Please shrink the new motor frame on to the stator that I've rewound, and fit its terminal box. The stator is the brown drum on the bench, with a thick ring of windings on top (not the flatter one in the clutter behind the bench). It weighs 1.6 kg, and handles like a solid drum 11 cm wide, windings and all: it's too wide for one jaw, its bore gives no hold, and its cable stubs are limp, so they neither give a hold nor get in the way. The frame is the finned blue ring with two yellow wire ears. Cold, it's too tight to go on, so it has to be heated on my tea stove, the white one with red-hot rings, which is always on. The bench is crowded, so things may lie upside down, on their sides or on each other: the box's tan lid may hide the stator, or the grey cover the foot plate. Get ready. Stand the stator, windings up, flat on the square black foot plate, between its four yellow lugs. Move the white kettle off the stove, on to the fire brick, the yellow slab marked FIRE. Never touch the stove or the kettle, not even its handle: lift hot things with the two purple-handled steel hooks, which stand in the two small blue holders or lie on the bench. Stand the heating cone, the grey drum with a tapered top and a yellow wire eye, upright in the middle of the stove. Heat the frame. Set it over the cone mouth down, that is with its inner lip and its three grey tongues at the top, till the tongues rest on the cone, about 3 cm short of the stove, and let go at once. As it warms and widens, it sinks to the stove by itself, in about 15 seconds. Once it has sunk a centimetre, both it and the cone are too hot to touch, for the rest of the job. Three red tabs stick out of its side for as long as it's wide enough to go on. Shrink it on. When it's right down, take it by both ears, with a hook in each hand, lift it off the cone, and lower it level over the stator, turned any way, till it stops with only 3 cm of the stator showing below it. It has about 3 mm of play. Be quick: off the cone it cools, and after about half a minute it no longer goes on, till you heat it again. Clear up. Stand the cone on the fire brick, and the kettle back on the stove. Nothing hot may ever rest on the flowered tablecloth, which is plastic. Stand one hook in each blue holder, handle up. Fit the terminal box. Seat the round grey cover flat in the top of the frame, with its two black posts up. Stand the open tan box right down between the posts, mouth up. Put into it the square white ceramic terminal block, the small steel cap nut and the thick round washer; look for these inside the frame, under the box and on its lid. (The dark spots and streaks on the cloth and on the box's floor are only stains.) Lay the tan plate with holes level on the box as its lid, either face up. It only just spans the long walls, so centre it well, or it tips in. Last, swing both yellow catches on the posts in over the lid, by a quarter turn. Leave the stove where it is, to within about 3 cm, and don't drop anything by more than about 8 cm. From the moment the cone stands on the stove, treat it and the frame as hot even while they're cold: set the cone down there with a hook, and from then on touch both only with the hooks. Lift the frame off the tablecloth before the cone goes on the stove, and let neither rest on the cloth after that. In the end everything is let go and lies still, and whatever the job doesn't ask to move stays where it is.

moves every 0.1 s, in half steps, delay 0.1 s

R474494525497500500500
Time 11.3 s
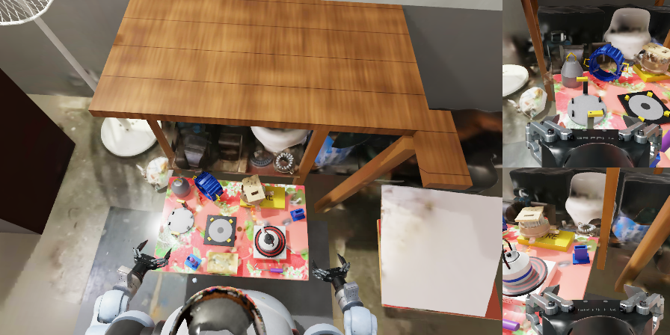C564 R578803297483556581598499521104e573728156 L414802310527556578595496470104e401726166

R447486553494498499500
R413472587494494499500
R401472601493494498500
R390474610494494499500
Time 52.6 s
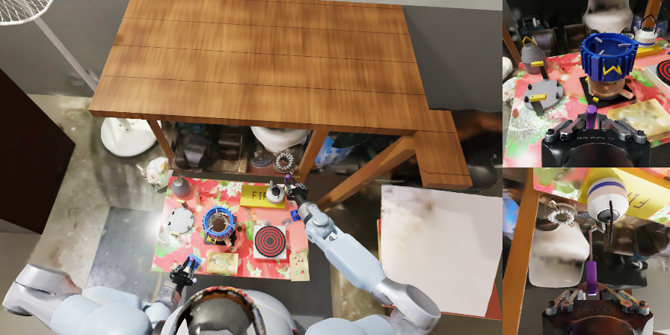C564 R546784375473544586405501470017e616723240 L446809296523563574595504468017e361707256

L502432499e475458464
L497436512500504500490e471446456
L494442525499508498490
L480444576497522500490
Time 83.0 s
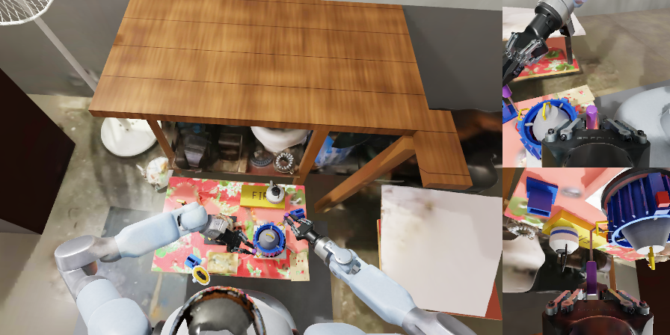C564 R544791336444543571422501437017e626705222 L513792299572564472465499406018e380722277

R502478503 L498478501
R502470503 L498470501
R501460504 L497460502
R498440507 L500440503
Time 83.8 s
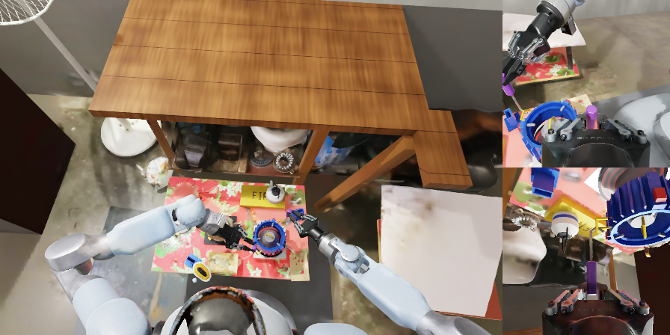C564 R544774335444545570422501438017e629692219 L512775299571564472465498406018e377717277

R496398505 L501404502
R485400509503496500490 L491404502502498499490
R474400512503494500490 L482404503
R432424527503488500490 L455430510503488498490
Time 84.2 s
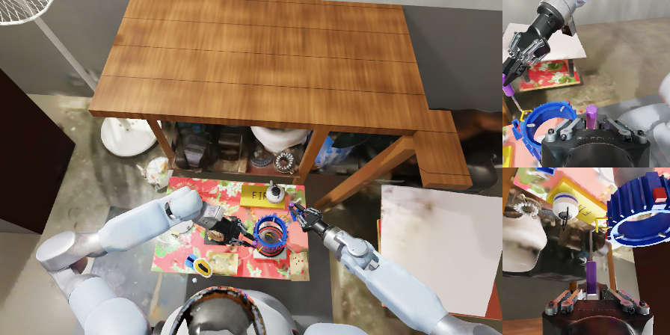C564 R543756336444545569423500437017e630683218 L511757299572564472466497406018e374712277

R399450540504480499490 L429456517503480498490
R371468546505476504490 L411484518501476502490
R374480549502476503490e458652580 L413490522503476500490
R371486549502476503490e442642592 L413496522502476499490
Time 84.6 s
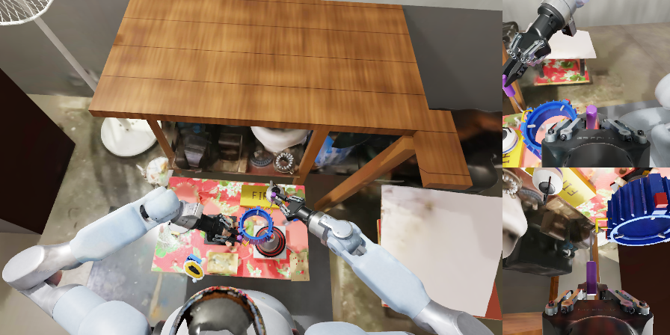C564 R523749343435545561432502427017e627699227 L497749302575564483479498402018e363703264

R373486548502476503490 L411498523502476499490
R373492545501476502490 L413498524503476500490
R375496544500476503490 L413500524503476500490
R391516536500480503490 L426518522500478500490
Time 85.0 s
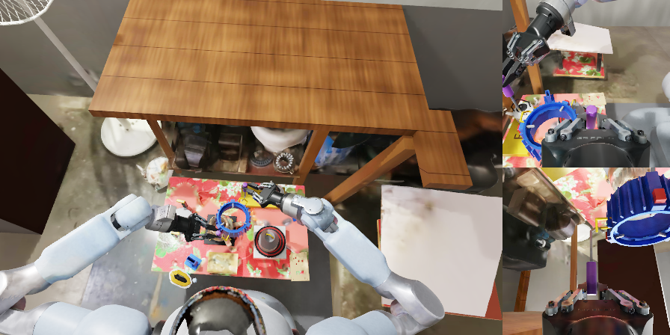C564 R497748352425544549446502416017e615721247 L479749307577564496496499400018e355691247

R408536531501482502490 L436538522500482500490
R442558520500488500490 L459556512500488500490
R467564513 L473568508501492502490
R489572506 L490568503
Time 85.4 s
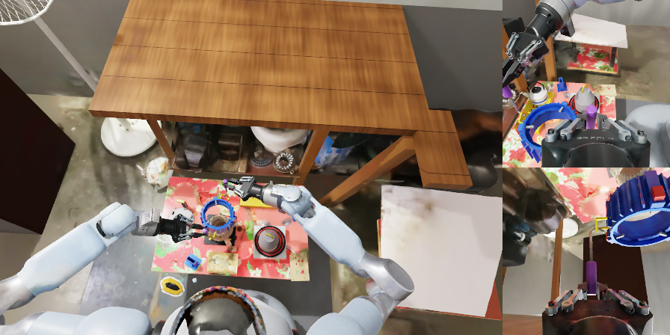C564 R481756357420544541455502411017e604728260 L468757310577564505507500400018e352684240

R494570499 L499568498
R500560500 L502556499
R497550500 L500548497
R498534501 L500534500
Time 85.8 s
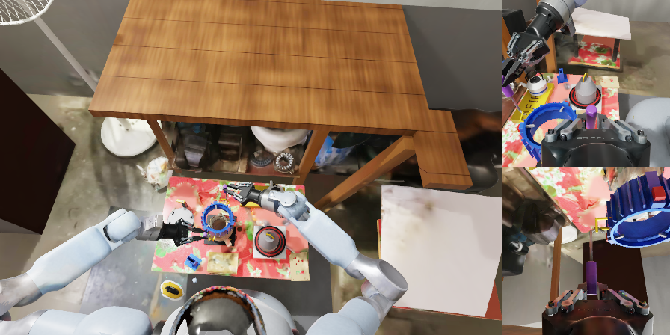C564 R480769357420544541455502411017e602731259 L467770310576564506507500400018e353687242

R500526500e498500504 L502526499
R500510503 L501512502
hold
R500496503
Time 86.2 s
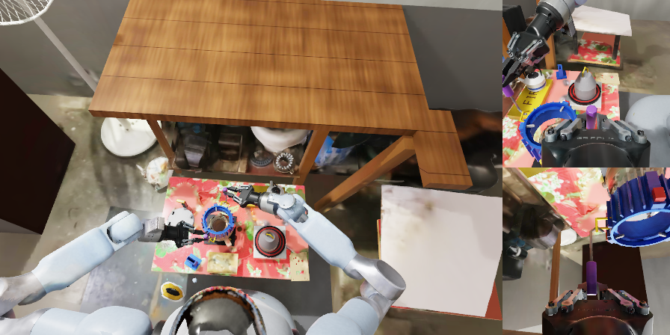C564 R480774357420544541455501411017e601732259 L466775310576564505508499400018e353689243

R500496503 L503496500
R500496503 L503496500
R500496503
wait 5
R500506500 L500506500
R503510500 L500510500
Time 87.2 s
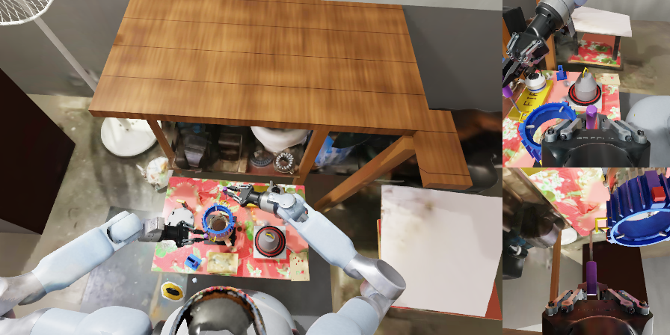C564 R480773357420544541455502411017e601731259 L467774310577564506508500400018e353689243

R502518499 L502518499
R500522497 L500524497
R499524496 L499524496
R498522497 L498524497
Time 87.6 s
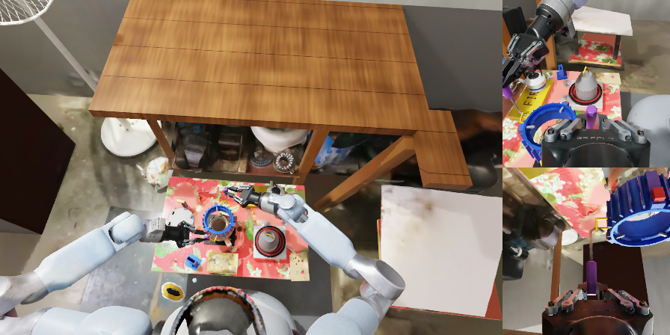C564 R480776357420544541455502411017e601732259 L467777310577564506508500400018e354691243

R496524498 L497526500
R497526500 L496528498
R497536500 L496538501
R497544500 L496548501
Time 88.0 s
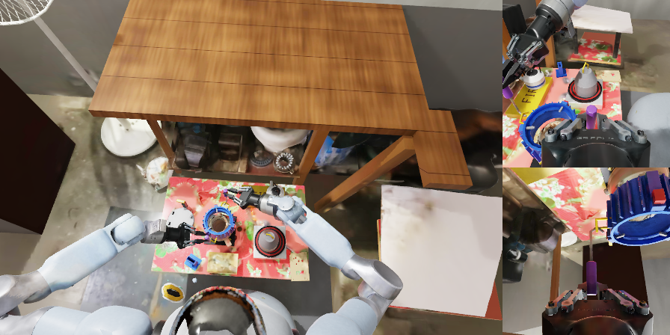C564 R480781357420543541455502411017e599734259 L467782310577564506507500400018e354693245

R499548498 L497552500
R500546497 L497548500
R500536497 L497536500
R499524498 L494526499
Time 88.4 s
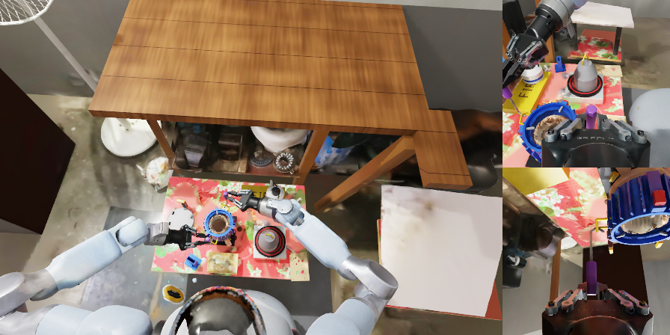C564 R480788357420544541455502411017e597735259 L467789310577564505507500400018e355697246

R499522498 L497524500
R498528497 L497528500
R499530496 L498530497
R500530493 L495528496
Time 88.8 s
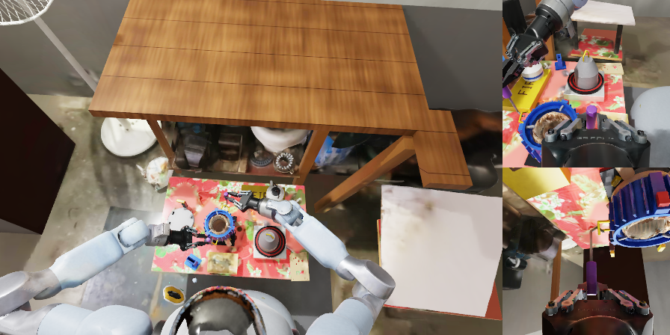C564 R479792358420543542455502411017e596737259 L467793311577563506507500400018e356699247

R504522502 L494520489
R506516508 L493514480
R509508518 L491508469
R511506524 L490506465
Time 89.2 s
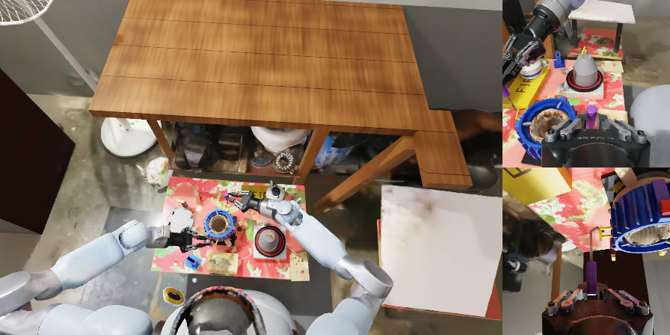C564 R480794359420543541455502411017e595737260 L467795309577563506508500400018e356699247

R511504521 L493506468
R512504519 L495508474
R505504509 L495508484
R501504504 L495506491
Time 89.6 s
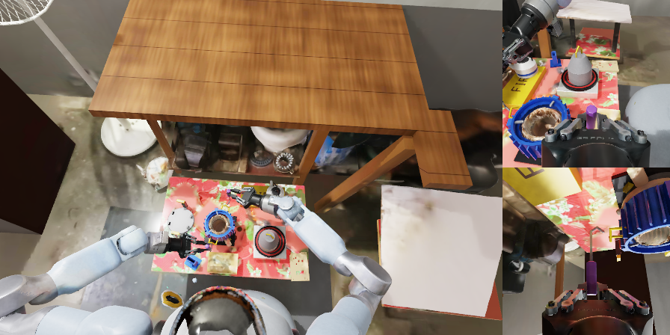C564 R482795363420543541455502411017e594737262 L466795304577563506508500400018e355697245

L494506495
L495506496
L495506496
L495506496
L495506496
L496506498
L497504500
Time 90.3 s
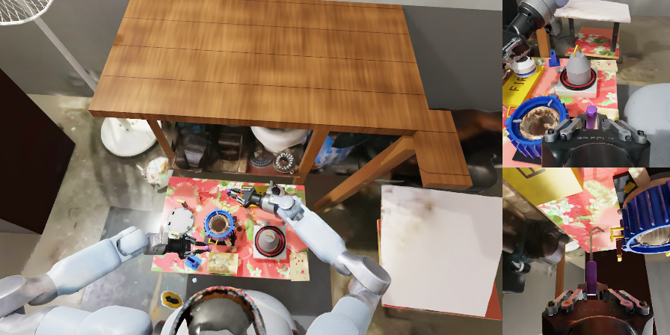C564 R482795364420544541455502411017e594737262 L466796304577564506507500400018e355697245

hold
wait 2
R506482511 L506484485500502500490
R511464524 L514470472
R511410524 L567456482500512500490
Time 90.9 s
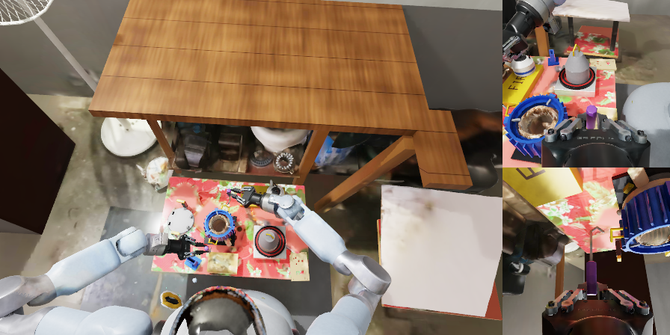C564 R483794364420544540456501410017e595736262 L466795302576564505507499400018e355697245

R510374513 L616450499500522500490
R536370510503512500490 L648436515504526495490
R568388513502524499490 L642438517503526498490
R607432514500536497490 L639440514503526498490e572592586
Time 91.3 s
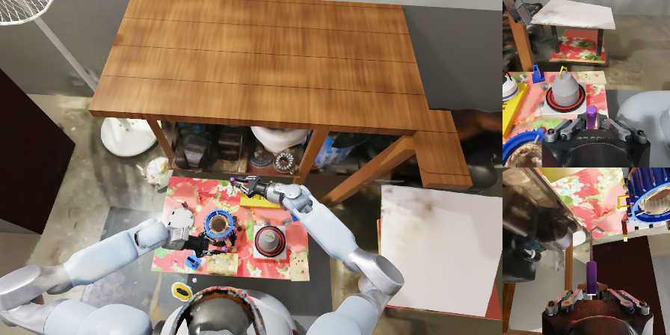C564 R489773368423545546449501414017e601730261 L487787300575565493493498400018e361707254

R617456514500542497490 L640438518504524495490e585586591
R624484510499544498490 L636444519502522496490
R622484514500542500490 L633446519503524498490
R628496515500544500490 L591478523503516498490
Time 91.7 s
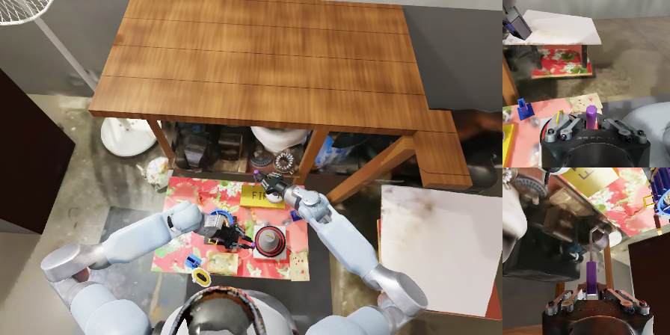C564 R515765372442546567425502433017e611726248 L514776302574564480476498403018e377721272

R630500518503544500490 L549512531502506499490
R623512516501542502490 L514524522
R619520517501542502490 L508506507
R586546510503530500490
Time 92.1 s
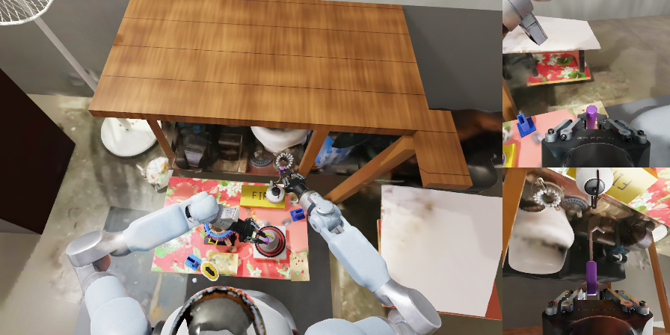C564 R541766376465545582408502460017e615725238 L524777306573564477471499404018e387725281

R555570503501518502490 L501496502
R522582499498510501490 L501496502
R499580496 L501496502
R485554491
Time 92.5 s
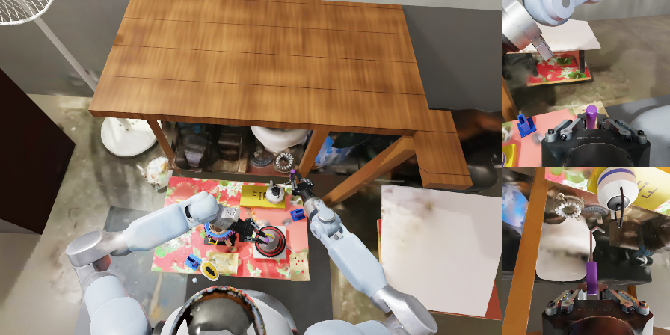C564 R551778377475543587404502472017e613728235 L524777306573564477471499404018e387725281

R488536491
R493514498
R496508498 Le496492505
Le496492505
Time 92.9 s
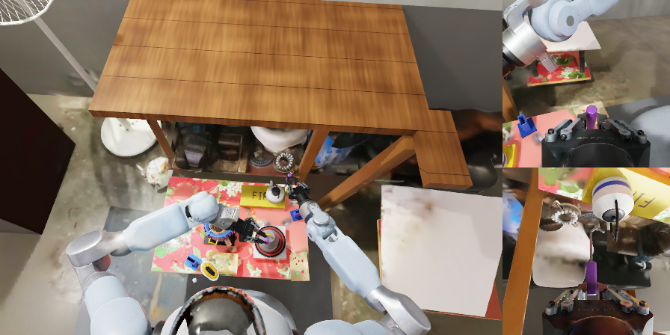C564 R549784376475544586404501472017e611731235 L524777306573564477471499404018e387725281

hold
hold
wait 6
L507498510
L513498520
